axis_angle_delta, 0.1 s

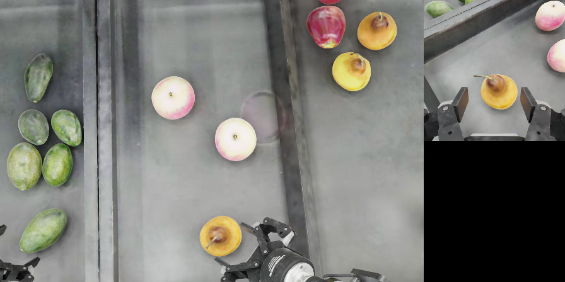R 265 29 120, 43 59 -68, 81 -59 1, 70. L 261 399 110, 49 -42 -76, 65 76 0, 80. Camera 110 63 1274, 28 0 -96, 1 -100 0

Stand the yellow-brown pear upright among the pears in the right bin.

right position: 0.4 0.4 -0.7; rotation: -0.13 0.70 -0.70 0.6; gripper: 7.0
left rotation: 0.26 0.96 -0.08 0.1; gripper: 8.0
